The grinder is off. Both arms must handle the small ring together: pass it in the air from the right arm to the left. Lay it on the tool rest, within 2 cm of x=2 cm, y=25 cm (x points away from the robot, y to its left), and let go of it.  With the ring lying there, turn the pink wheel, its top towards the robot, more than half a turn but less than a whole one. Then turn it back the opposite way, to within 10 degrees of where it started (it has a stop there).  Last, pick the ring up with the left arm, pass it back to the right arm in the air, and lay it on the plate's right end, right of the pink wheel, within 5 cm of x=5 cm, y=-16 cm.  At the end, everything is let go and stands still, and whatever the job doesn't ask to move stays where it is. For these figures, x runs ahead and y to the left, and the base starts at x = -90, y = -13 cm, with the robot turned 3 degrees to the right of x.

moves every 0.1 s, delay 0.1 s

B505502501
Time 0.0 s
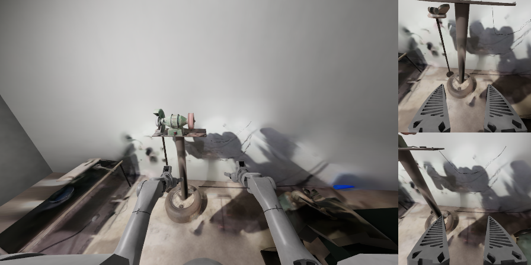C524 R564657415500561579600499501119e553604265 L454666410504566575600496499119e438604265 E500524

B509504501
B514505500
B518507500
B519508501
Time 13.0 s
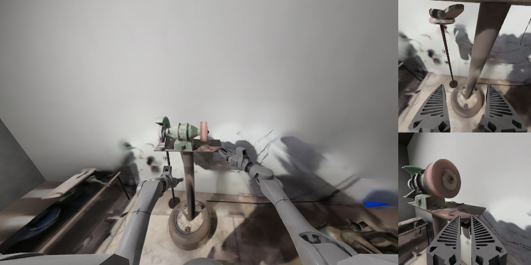C524 R540617439449507586586500551028e566599282 L453666413504566575600496499119e438604267 E500524

R501502500
hold
hold
hold
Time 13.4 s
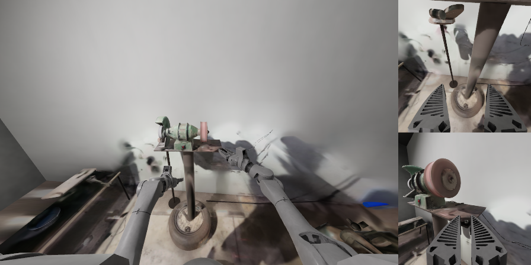C524 R540618439449507586586500551028e566599282 L453666413504566575600496499119e438604267 E500524

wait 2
R500502500
R500504500
R500503500
R500503500
R500503500500500500480
R500503500500500500480
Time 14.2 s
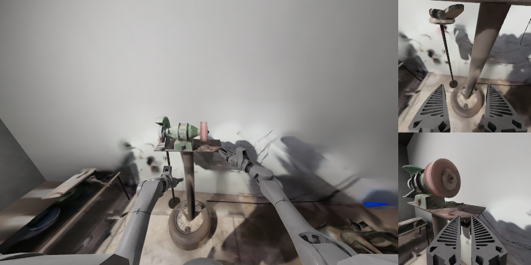C524 R541618439450506586586500551022e566599282 L453666413504566575600496499119e438604267 E500524

R498503499499499500493
R499503499
R499503499
R499503499
R499503499
R499503499
R499503499
R499503499
R499503499
R499503499
R499503499
R499503499
R496496496498500501500 L500495499502501499460
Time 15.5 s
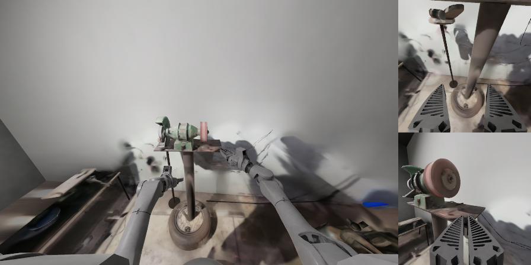C524 R541618439450506586586500551010e566599282 L453666413504566575600496499119e438604267 E500524

R494489493497500502500 L500490498505502498460
R492489493496500504500 L499489498505502497460
R491493495495500506500 L499491497505502497460
R489494495494500506500 L499490497505502497464
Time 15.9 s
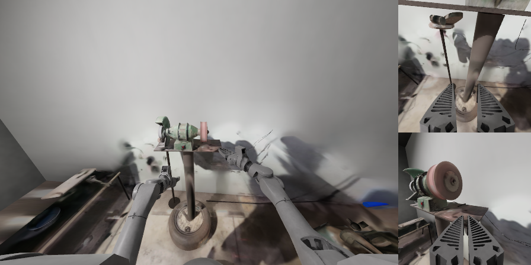C524 R538616437449509585586504551010e565600279 L453663413507562578600493497065e436604264 E500524

R489494495494500506500 L499491496505502497487
R493495497496501505500 L499493498504501498500
R493496497496501505500 L499493498504501498500
R490495496494500506500 L500491498504502497500
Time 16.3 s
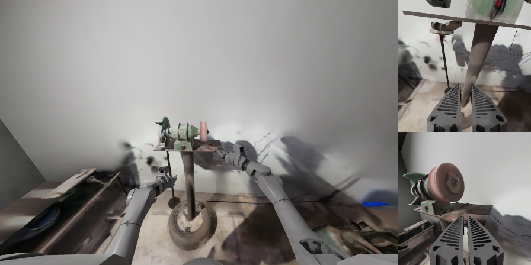C524 R532614435448512585585515550010e563601277 L453659412511556582599490494028e434605259 E500524

R488495496494500507500 L499490497504502497500
R488495496494501507500 L500490497505502497500
R490496497495501506500 L500492497504501498500
R490495497495500506500 L499493497504501498500
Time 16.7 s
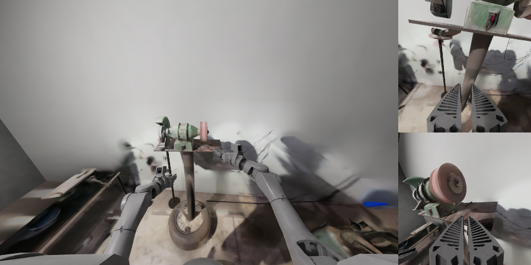C524 R527613433447515584584526548010e560601277 L453655412515550585599486491028e432605255 E500524

R490495496494500506500 L500490498505502497500
R488494496494500506500 L499490497505502497500
R488493497495500507500 L499491497505502498500
R490493499496501506500 L500493497504501498500
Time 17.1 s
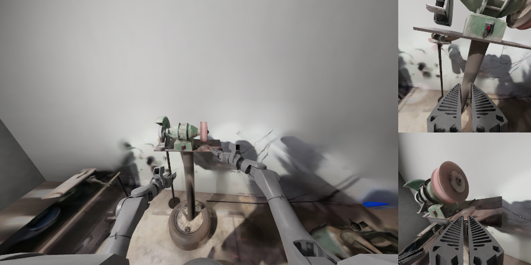C524 R522613431446518582581536546010e557601277 L453651411519544588598483487028e431605252 E500524

R490492499495501506500 L500493497504501498500
R488492497494500507500 L500491497504502497500
R487492497494500507500 L499491497504502497500
R487492498495500507500 L499491497505502497500
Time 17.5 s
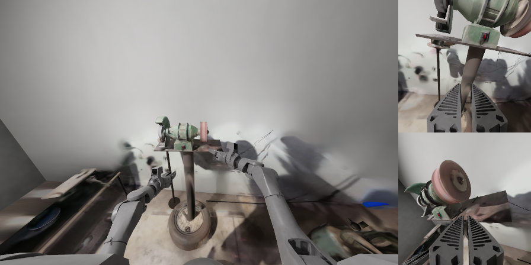C524 R518612430445520581579545542010e554601278 L453647411522539590597481484028e430604249 E500524

R490492499496500505500 L500494497504502498500
R491492499496500505500 L499493497504501498500
R489491498495500507500 L499490497505502497500
R486492498493500508500 L499490497505502497500
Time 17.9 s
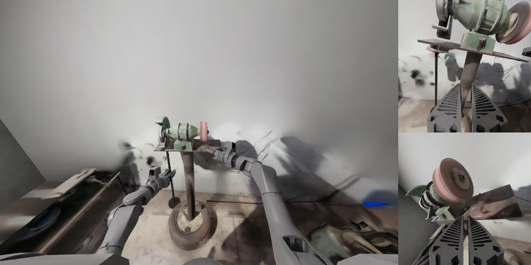C524 R513611429444522580575553539010e550599279 L453643410525532591596479481028e429604247 E500524

R486492498493500508500 L499490497505502497500
R486491498494500508500 L500489497505502497500
R486492498494501508500 L499489497505502497500
R485492498493500508500 L499489497506502496500
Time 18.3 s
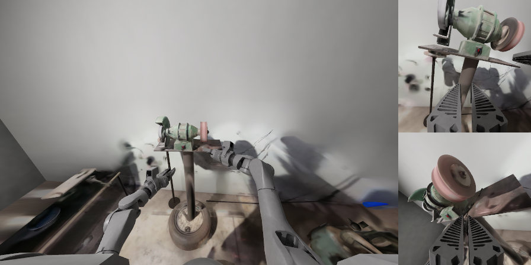C524 R507610427442525577569565531010e544597282 L453638410530523593594476476028e429604245 E500524

R486491498494500507500e496495507 L499490497505502497500
R486491499494500507500e499496506 L499490497505502497500
R486496498493500507500 L499489497506502497500
R486495498493500508500 L498489497506502497500
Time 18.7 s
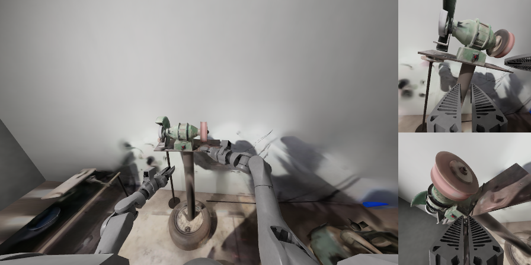C524 R501609426440527575563574524010e541595284 L453633409533514593592474471028e428604245 E500524

R486493498494500507500 L499489497505502497500
R485493498494500507500e498496506 L499488498505502497500
R485492498493500508500e500497506 L499487498506502497500
R488496499493500507500 L498486499506502497500
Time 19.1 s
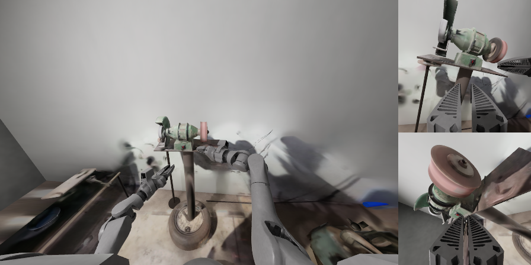C524 R496608424437528572555582516010e537592286 L453629408537506593590473466028e428604245 E500524

R489494499494500507500 L498488499505501497500
R486493498494500508500 L498487499506502497500
R484493498494500508500e497496504 L499486498506502497500
R483493497493499508500e499497504 L498485499506502497500
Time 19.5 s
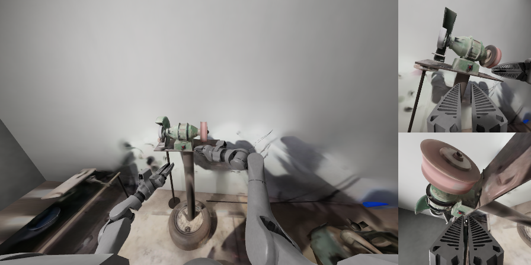C524 R491607423434529570547588507010e533589288 L452624407540497592588472461028e428604246 E500524

R490496499494500506500 L499487499506502497500
R489494500494501507500 L498487499506501497500
R485493498493500508500 L498486499506502496500
R483492497493500509500e499498503 L499485498506502496500
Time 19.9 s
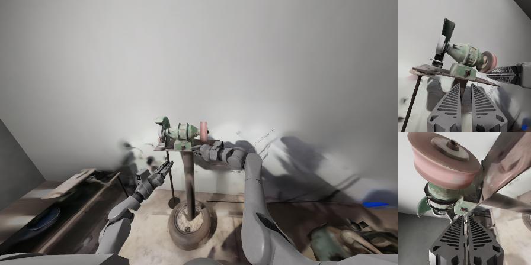C524 R486607422432530567539592498010e531587290 L452619406542488590585471456028e428604248 E500524

R485492498494500508500e504502500 L499487499505501497500
R492501499493501506500 L499487499506502497500
R489499498493500507500 L498486499506502497500
R486493499493500508500 L498485499506502497500
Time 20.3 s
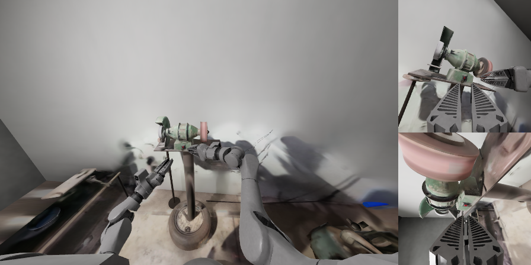C524 R480606420429530564530595489010e530586290 L452614405544479587582471452028e428604251 E500524

R487492500494501507500e502501500 L498487498506502497500
R487492500494501508500e505505498 L499488500505501497500
R492502499491501507500 L500486502505501497500
R489501497491500507500 L500485501506501497500
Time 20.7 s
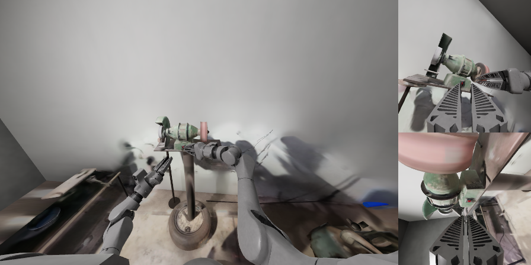C524 R474604419426528561520596480010e529586290 L452609405545471584580471447028e428604255 E500524

R489494499494501507500e502502499 L499487501505501498500
R489493500494501507500e505505497 L500488503504501498500
R493502500493501506500 L500488503504501498500
R492501499494501505500 L500489503504501498500
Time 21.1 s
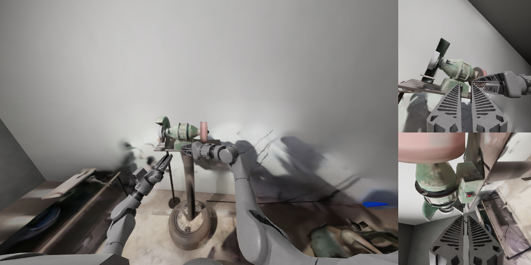C524 R469602418423527558511595471010e529586290 L453605405546465582578472444028e429603259 E500524

R491496499495500505500 L500490503503501498500
R492496500495500506500e508506499 L500491503503501498500
R495496501496501505500e513510497 L500493502
R501503502497502502500 L501494503e493497503
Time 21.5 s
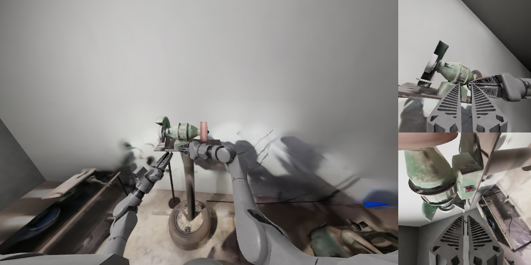C524 R464601417421526556505593464010e529586290 L453602406546461579576472442028e428603263 E500524

R500502501497501502500 L501494504e492497502
R497497500497500503500 L499497504
R496497500497500503500e511507499 L500497503
R498496502498501503500e515509498 L502496504
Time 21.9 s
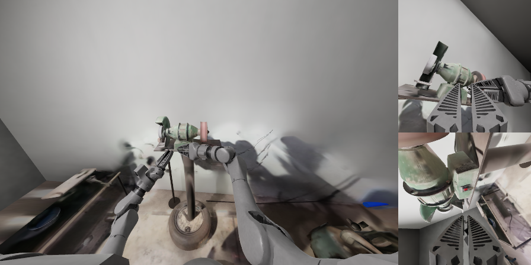C524 R463602416421526555503592461010e531587289 L454600408546460579576472442028e427602264 E500524

R503502504498502502500 L503496504
R501501502498501502500 L503497504
R497499500498500503500 L503498504
R496498500497500503500e513507499 L504498504
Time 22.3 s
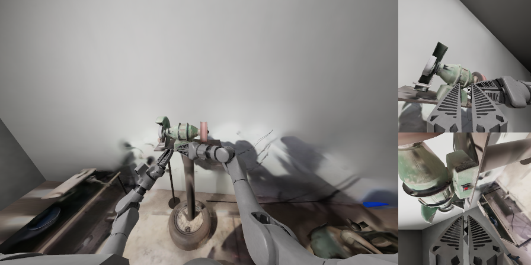C524 R462602416421525555501591459010e534589289 L454599409546459579577473442028e427602265 E500524

R497497501497501503500e517508499 L504498504
R504501504498502501500 L504498504
R501498503498501502500 L504498504e495498504
R497497501498500503500 L504498504e495497504
